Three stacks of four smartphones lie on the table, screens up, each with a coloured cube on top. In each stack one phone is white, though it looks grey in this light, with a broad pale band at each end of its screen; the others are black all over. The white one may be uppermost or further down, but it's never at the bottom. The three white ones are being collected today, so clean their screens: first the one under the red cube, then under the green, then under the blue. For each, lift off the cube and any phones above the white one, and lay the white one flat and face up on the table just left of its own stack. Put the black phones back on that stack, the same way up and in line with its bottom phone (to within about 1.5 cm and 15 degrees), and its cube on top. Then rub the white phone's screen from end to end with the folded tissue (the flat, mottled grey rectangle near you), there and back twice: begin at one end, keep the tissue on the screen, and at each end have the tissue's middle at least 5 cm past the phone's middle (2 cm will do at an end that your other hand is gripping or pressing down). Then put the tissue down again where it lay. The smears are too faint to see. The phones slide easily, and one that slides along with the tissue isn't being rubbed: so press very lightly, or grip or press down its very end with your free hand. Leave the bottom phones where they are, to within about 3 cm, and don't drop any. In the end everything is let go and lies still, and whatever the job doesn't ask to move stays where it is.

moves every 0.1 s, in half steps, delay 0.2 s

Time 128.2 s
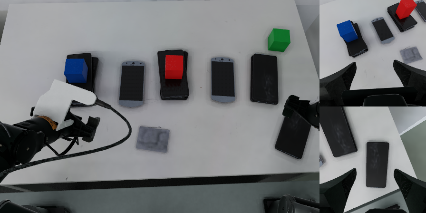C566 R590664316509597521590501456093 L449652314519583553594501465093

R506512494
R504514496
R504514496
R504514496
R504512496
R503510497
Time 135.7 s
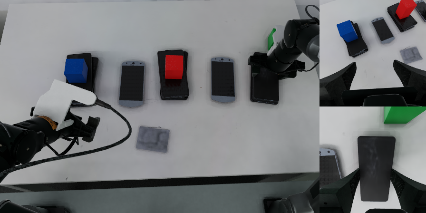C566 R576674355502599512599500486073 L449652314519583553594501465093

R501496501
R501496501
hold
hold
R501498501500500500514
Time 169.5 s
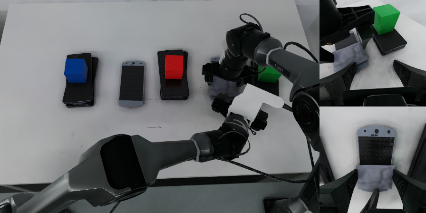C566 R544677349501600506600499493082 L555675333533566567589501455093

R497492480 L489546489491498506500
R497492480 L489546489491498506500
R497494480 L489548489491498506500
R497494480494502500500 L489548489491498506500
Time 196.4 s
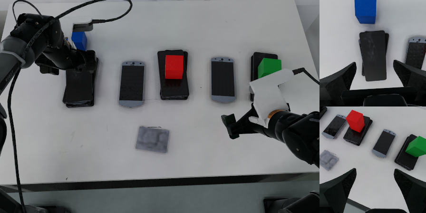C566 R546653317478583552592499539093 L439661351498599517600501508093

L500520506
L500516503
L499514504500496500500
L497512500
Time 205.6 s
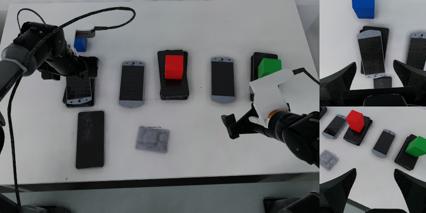C566 R546653317479583552592499539093 L439663348497598518600502507093

L497480511506498497500
L499480507
L499478507506498497500
L499478507506500497500
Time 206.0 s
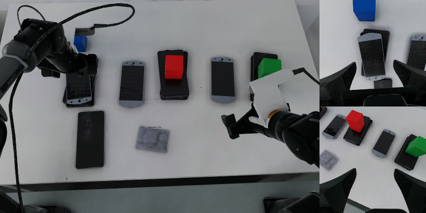C566 R546653317479583552592499539093 L439663349497598518600502507093

L499478507
L500480506
L501482504
L501484501
L501486501
L500490500
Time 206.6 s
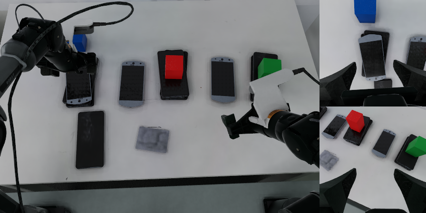C566 R546653317479583552592499539093 L439662350497598518600501507093

hold
hold
hold
hold
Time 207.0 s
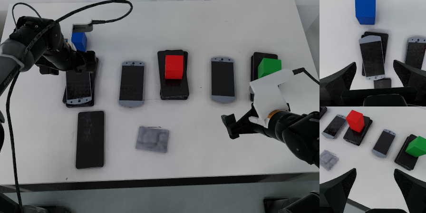C566 R546653317479583552592499539093 L439661350498598520600501507093

L496522501494492500500
L494538503490486499500
L491546503490484499500
L494550500490486499500
L497544500493490499500
L499540501494492500500
L500536500494494500500
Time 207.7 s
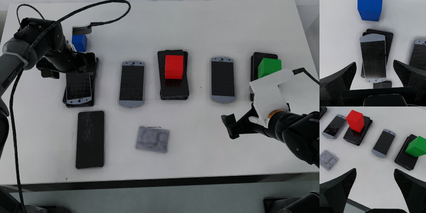C566 R546653317479583552592499539093 L438665350497599516599501513093

L499536499494494500500
L499530499
L500530497
L500530497
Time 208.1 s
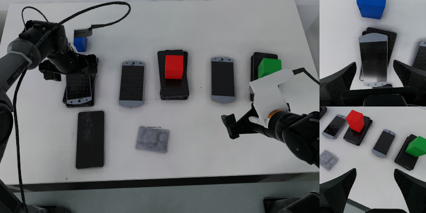C566 R546653317479583552592499539093 L438669351497599514599501516093

L499530496
L500526494
L500520494
L500518494497498500495
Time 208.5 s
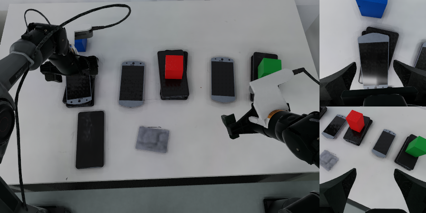C566 R546653317479583552592499539093 L438671351497599514599501517093

L500516494497498500495
L500516494497498500490
L500516494497498500490
L500514497497498500490
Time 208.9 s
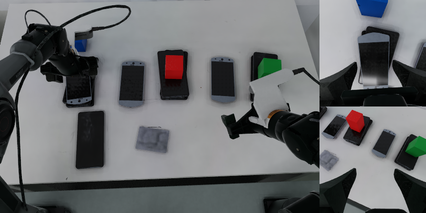C566 R546653317479583552592499539093 L438671351497599514599501517089

L501508499500500500490
L501504499500500500490
L500500500500500500490
L500500500500500500490
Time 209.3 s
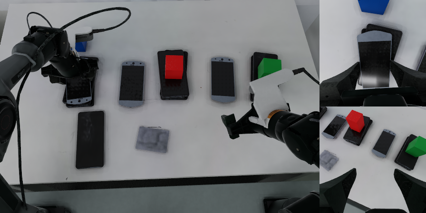C566 R546653317479583552592499539093 L438673350497599513598501518074

L500498500500500500495
L500498500500500500495
L500500500500500500495
L500500500500500500505
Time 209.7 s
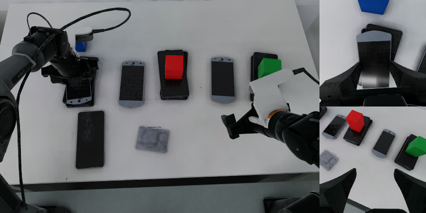C566 R546653317479583552592499539093 L438673350497599513598501518070

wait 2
L489482497
L479466496
L452468488
L429470485
L424476488
L419484484501504501500
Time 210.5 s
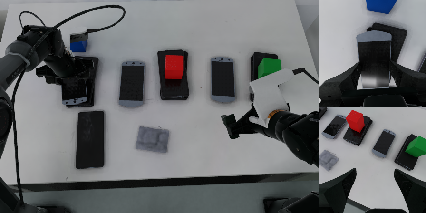C566 R546653317479583552592499539093 L433672349497599511598501519070

L419486484
L422488484
L448488490
L463500494
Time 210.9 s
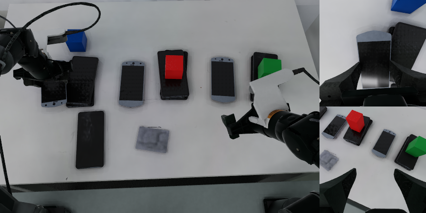C566 R546653317479583552592499539093 L420671346497599511598501518070

L470510498506504500500
L472516500506504500500
L473516501
L477514503
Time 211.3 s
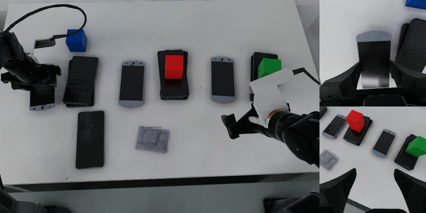C566 R546653317479583552592499539093 L413672344497599511598501517070

L483514503
L483512503
L487508504
L493510504
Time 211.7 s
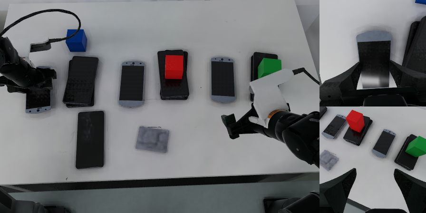C566 R546653317479583552592499539093 L410675344497599512599501517070

L496512504
L499514504
L497508506
L497504506
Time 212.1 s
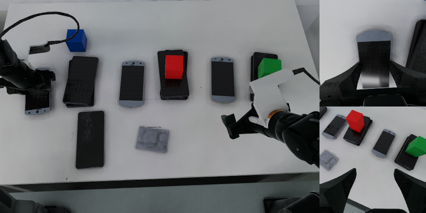C566 R546653317479583552592499539093 L409677343497599512599501517070

L497500506
L499500504
L499498504
L499498504
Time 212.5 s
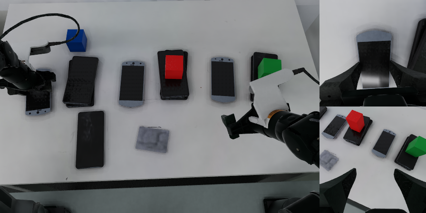C566 R546653317479583552592499539093 L409678343497599512599501517070

L499498504
hold
hold
hold
L500500503500500500514
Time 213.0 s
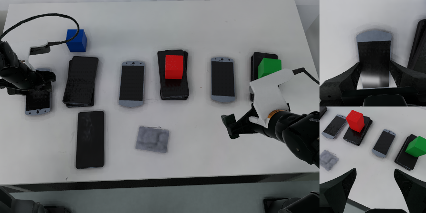C566 R546653317479583552592499539093 L408678344498599513599500516070

L500500503500500500514
L500500503500500500509
L500500500
hold
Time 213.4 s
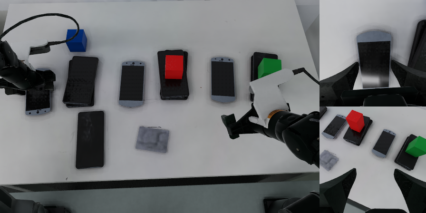C566 R546653317479583552592499539093 L408678344498599513599500516082

hold
L504478496
L506452494
L527448473501502501511
L547452454501504501511
L558466440501506501506
L567484431499506501500
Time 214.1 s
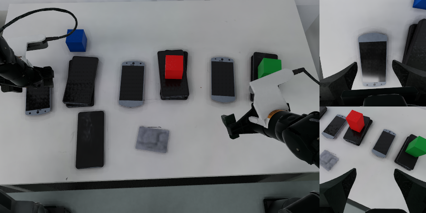C566 R546653317479583552592499539093 L410672343498599515599500517090

L567492428499506501500
L566496430
L544498454
L543500455501504501500
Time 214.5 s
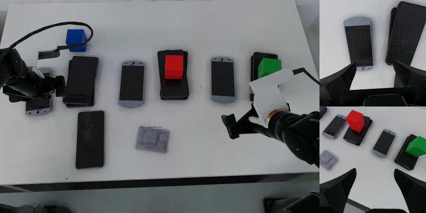C566 R546653317479583552592499539093 L421668333498599516599500514093

L548502449
L558502440501506501500
L541504454
L541504454500504503500
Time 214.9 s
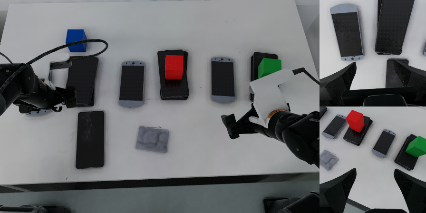C566 R546653317479583552592499539093 L429666325499598517599499512093

L548504449501504504500
L554504444501504504500
L540506455
L531506461500504503500
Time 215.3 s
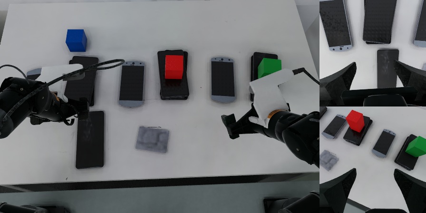C566 R546653317479583552592499539093 L438665318499598519599499510093

L526508463
L524508465499504504500
L520510469497502506500
L513510473497502506500
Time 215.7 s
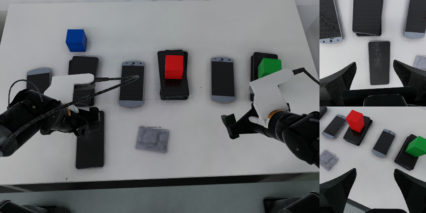C566 R546653317479583552592499539093 L445664312500598521600498509093

L507512476496502507500
L504512476496504507500
L503512477496504507500
L502512479494504508500
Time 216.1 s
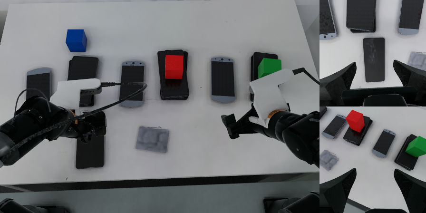C566 R546653317479583552592499539093 L449664310501597523600497509093

L502512479494502508500
L497512483494502508500
L493512487496502507500
L489514489494502508500
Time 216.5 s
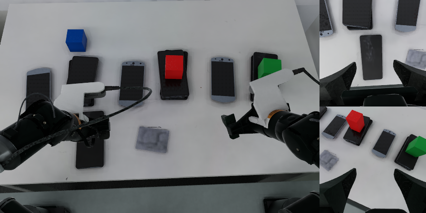C566 R546653317479583552592499539093 L451664307502597523600497508093

L489514489494504508500
L490514490494504508500
L489514491494504508500
L490512493496502507500
L492510494497502506500
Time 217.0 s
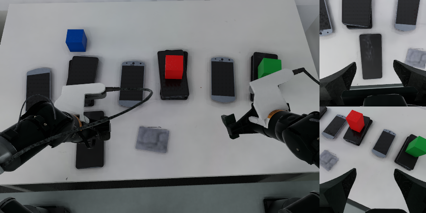C566 R546653317479583552592499539093 L451664307501597522600497508093

L496508496
L499506499
hold
hold
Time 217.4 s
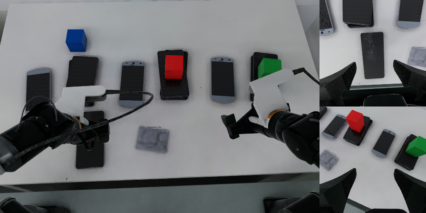C566 R546653317479583552592499539093 L450665306499598521600500506093

hold
hold
L499518507494498500500
L497534514492498500500
L497538517493500499500
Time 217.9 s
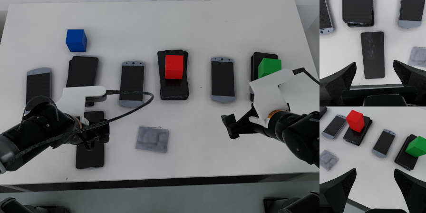C566 R546653317479583552592499539093 L450665306498598520600500507093

L501534516496500496500
L504530510
L504526507499498496500
L504522504
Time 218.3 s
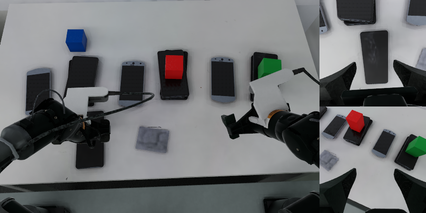C566 R546653317479583552592499539093 L449672307497599516600502506093

L504518504499498496500
L504512504
L504512504
L503514503
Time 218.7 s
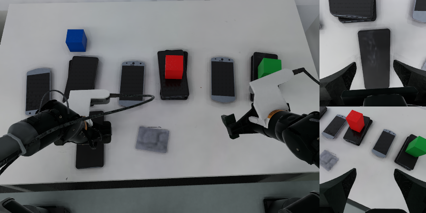C566 R546653317479583552592499539093 L449675307497599514600502506093

L503512503
L501506504
L501502504
L503500503501496496495
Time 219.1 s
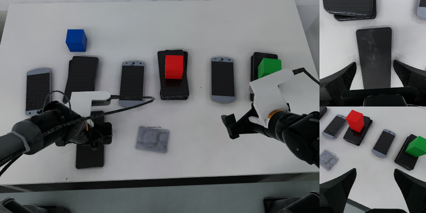C566 R546653317479583552592499539093 L449678307497599513600502505093

L503498503501496496495
L503498503501498496490
L503498503501498496490
L503498503503498497490
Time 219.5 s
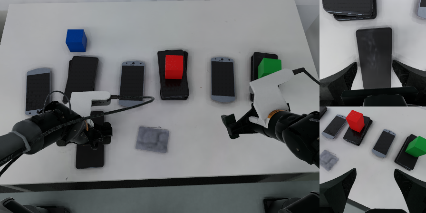C566 R546653317479583552592499539093 L449678308497599513600502506087

L501498501501498499490
L501498501501498499490
L500498500500498500490
L500498500500500500490
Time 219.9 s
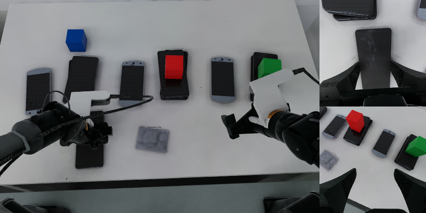C566 R546653317479583552592499539093 L449678308498599514600501506074

L500498500500500500495
L500498500500500500495
L500498500500500500495
L500498500500500500505
